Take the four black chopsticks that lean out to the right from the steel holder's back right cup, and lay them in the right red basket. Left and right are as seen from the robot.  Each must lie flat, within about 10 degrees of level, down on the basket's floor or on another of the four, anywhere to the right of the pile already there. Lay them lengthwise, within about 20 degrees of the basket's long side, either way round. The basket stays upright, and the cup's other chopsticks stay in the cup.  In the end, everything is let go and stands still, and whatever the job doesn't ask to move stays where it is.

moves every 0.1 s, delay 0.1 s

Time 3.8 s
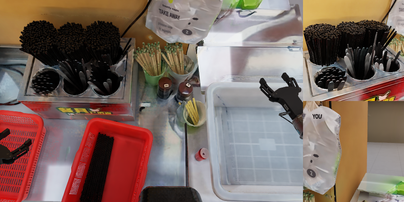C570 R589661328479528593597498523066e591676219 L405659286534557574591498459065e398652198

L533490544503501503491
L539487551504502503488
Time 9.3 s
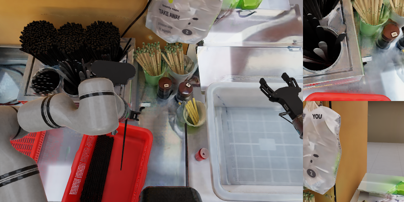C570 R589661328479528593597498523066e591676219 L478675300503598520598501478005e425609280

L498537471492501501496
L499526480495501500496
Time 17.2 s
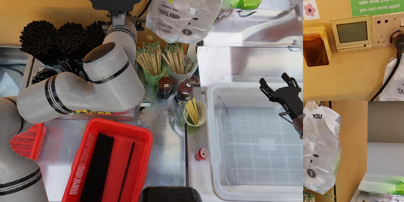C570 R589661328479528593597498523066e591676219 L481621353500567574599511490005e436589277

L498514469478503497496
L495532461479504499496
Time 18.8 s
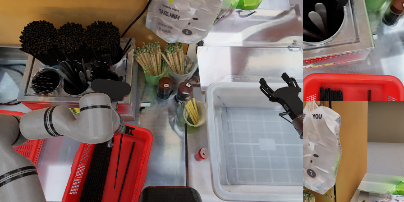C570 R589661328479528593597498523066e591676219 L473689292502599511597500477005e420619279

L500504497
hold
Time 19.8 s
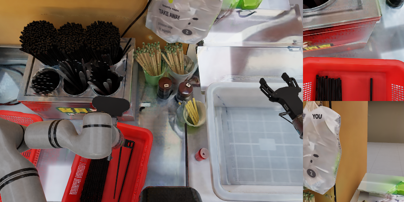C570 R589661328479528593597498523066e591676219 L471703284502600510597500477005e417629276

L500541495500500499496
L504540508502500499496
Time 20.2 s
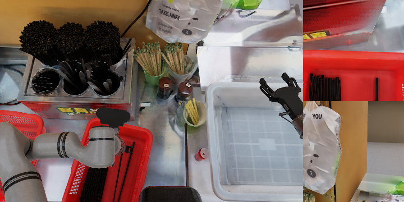C570 R589661328479528593597498523066e591676219 L471719286503599513597500477005e416640272

L505540512504499498496
L505538509504500498496
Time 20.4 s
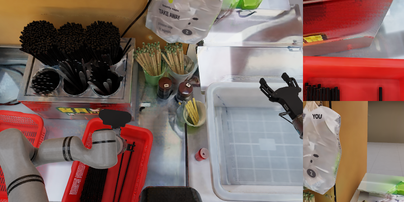C570 R589661328479528593597498523066e591676219 L472728289504599517597500477005e416646269

L503532506503500499496
L503528503503500499496
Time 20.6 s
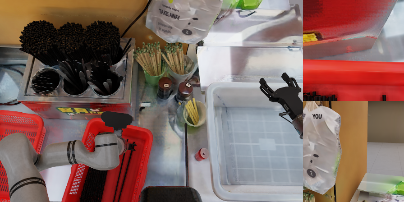C570 R589661328479528593597498523066e591676219 L472733290504598519597500477005e416649267

L502523503503500498496e499518486
L501520501
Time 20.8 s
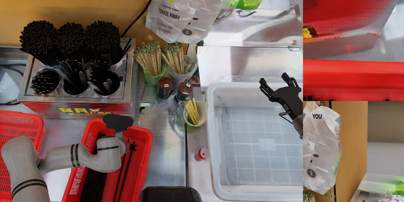C570 R589661328479528593597498523066e591676219 L473739291505597522597500477005e416653265

L500512500
L501504499
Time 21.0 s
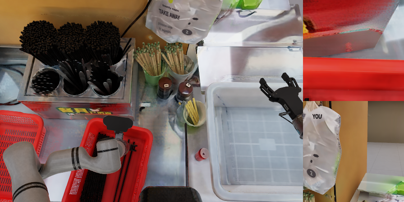C570 R589661328479528593597498523066e591676219 L473742291506597522597499477005e416655263

hold
hold
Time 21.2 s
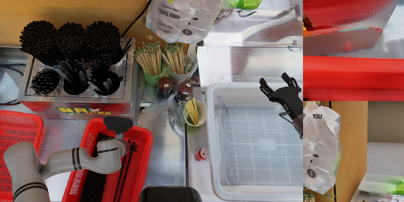C570 R589661328479528593597498523066e591676219 L473742291506597522597499477005e416655263

hold
L500490501501500500514
L500480502501500500513
L500462506501500501512
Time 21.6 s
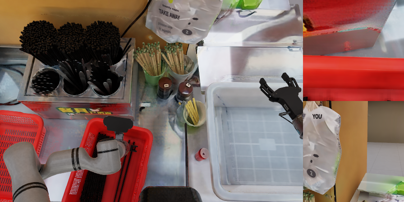C570 R589661328479528593597498523066e591676219 L473739291506597522597499477016e416653264

L498450507
L498441515505500500500
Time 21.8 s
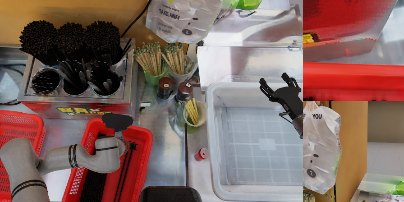C570 R589661328479528593597498523066e591676219 L473728293506597522597499477019e415649267

L495439520508499500500e501477513
L495439526511499500500e502479512
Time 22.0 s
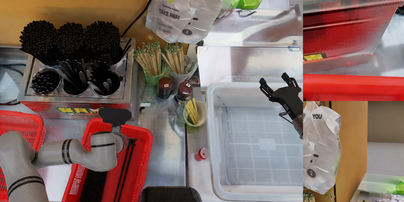C570 R589661328479528593597498523066e591676219 L473715297506596528598500478019e415644270

L495442527512499500500
L498443531514500501506
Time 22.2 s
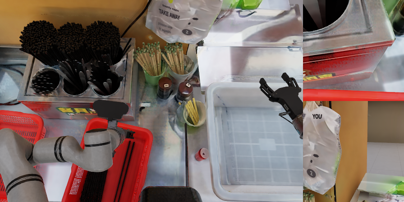C570 R589661328479528593597498523066e591676219 L472707301506594534598501479019e416641272

L500443535516500503506
L506446540518502505500
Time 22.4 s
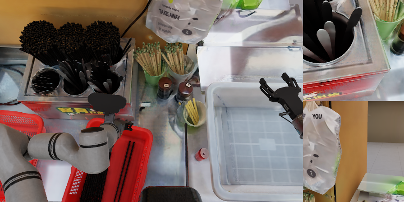C570 R589661328479528593597498523066e591676219 L471692309504589546598506480024e418633276

L510449544520503507500
L514456545521503509500
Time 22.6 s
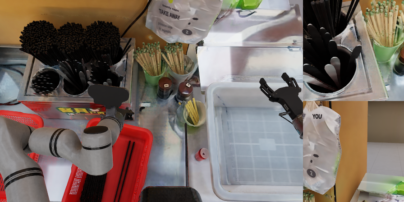C570 R589661328479528593597498523066e591676219 L473682318500582557597514479024e423627279

L517462544520504511500
L519469544520502510500
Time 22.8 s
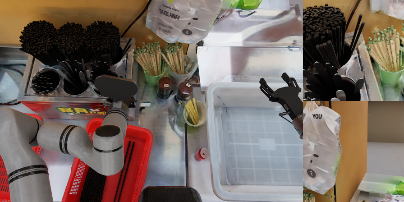C570 R589661328479528593597498523066e591676219 L475675328495573568595526480024e429623282

L517473546521500508500
L513485544521495505500
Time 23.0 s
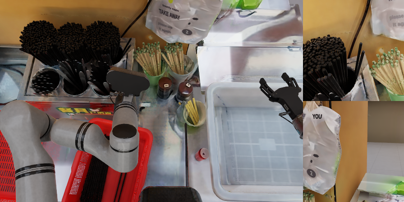C570 R589661328479528593597498523066e591676219 L478669338490561578593535485024e435622284

L509495543520491501500
L508505536517490499500
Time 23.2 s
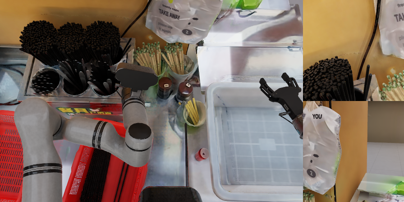C570 R589661328479528593597498523066e591676219 L478668347482548586593538498024e441624284

L505508531515490498500
L505508520510493498500
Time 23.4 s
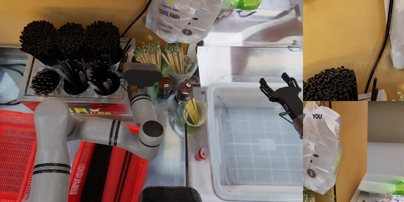C570 R589661328479528593597498523066e591676219 L478669353477541588593537507024e445627284

L505505513506495498500e519498499
L503502507503498499500e512492500
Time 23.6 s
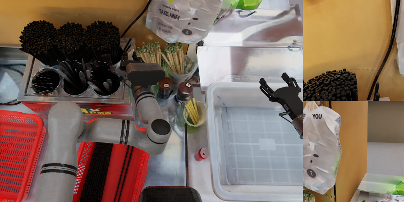C570 R589661328479528593597498523066e591676219 L478671357472535589593534516024e450629284

L503498502
hold
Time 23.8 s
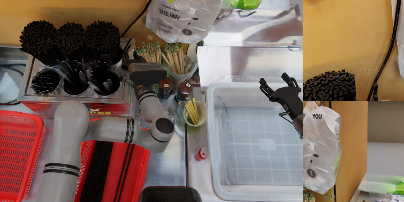C570 R589661328479528593597498523066e591676219 L479671358472534590593535516024e451628284

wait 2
L499501505
L497503511
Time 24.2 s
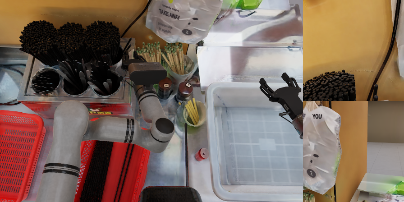C570 R589661328479528593597498523066e591676219 L479671358472534590593534515024e451628284

L495504515
L494505516e499491501
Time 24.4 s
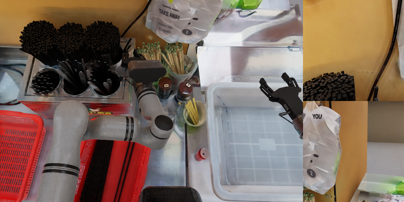C570 R589661328479528593597498523066e591676219 L478672361472534590593534515024e451628284

L495505513e501489501
L498502510
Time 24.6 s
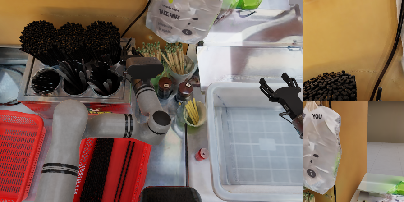C570 R589661328479528593597498523066e591676219 L477673364472534590593534516024e451627284

L500501505500500500476
L500500502500500500476
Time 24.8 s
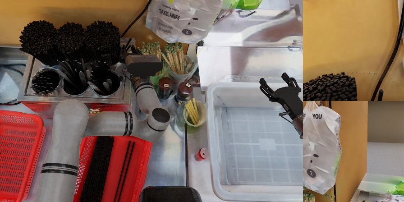C570 R589661328479528593597498523066e591676219 L477673365472534590593534516013e451626285

L500500500500500500487
L501500500
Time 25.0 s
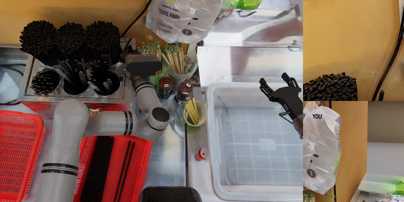C570 R589661328479528593597498523066e591676219 L477673366472534590593534516005e451626285

L504490499e503488501
L508480497e505482501
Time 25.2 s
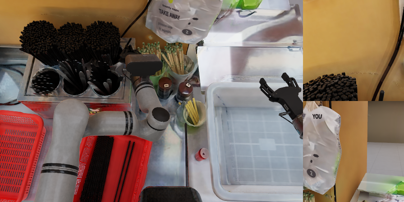C570 R589661328479528593597498523066e591676219 L477673365472534590592535516005e452624285

L512459497500501498496
L513447496499501497496
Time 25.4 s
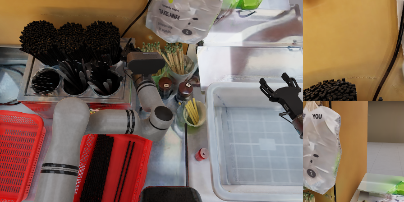C570 R589661328479528593597498523066e591676219 L479668365472535590593534515005e452621285

L510435498499500494496
L507431498498499493496
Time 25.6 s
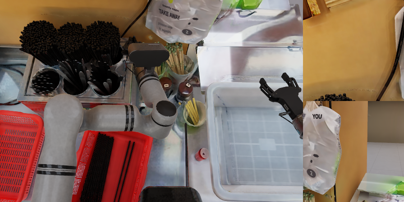C570 R589661328479528593597498523066e591676219 L482657364474537589594532514005e452614285

L503428499498499492496
L503429498497500491496e493468493
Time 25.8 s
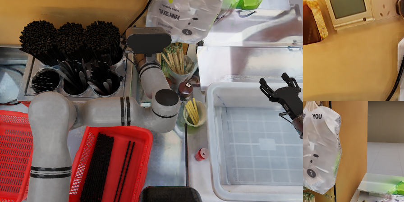C570 R589661328479528593597498523066e591676219 L483643363476540588595527514005e451605283

L499444492491504491496e483473492
L497462486485508490496
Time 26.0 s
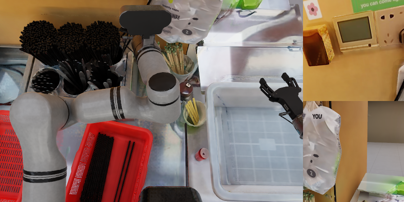C570 R589661328479528593597498523066e591676219 L484629362480545587597522511005e449599282

L493475483482510491496
L493481482482510491496
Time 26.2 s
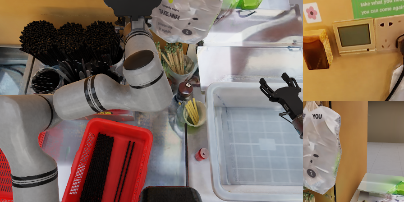C570 R589661328479528593597498523066e591676219 L483622358492559580599515499005e443593279

L493498476480508493496
L493510470478506496496
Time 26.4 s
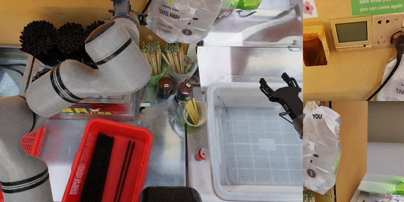C570 R589661328479528593597498523066e591676219 L482621353500570571599509491005e440590278

L493529461478505498496
L492541456480504499496
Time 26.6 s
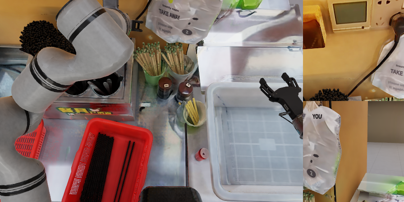C570 R589661328479528593597498523066e591676219 L481626346505581559599505485005e438590277

L488551456482502501496
L487553457485501502496
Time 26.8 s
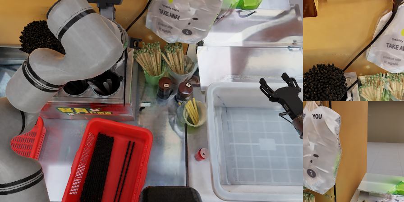C570 R589661328479528593597498523066e591676219 L479636336506588548599503483005e435593278

L487555458488502502496
L487555459489502502496
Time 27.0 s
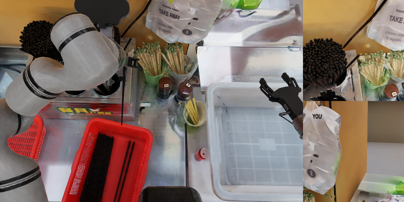C570 R589661328479528593597498523066e591676219 L478644329505591542598503482005e432596279

L486556459488501502496
L487555459488501502496
